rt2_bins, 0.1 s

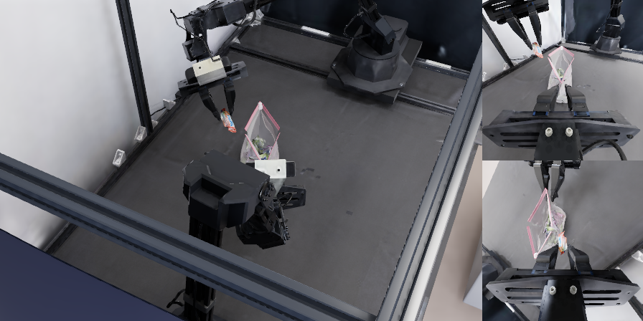R 209 -15 159, -38 17 -91, 74 65 -19, 19. L 73 58 104, 46 -84 -27, -88 -48 0, 11. Camera -233 744 982, 31 -59 -74, -89 -46 -1

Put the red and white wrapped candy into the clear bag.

0 118 128 130 121 119 123 255 128 128 128 128 128 128 255
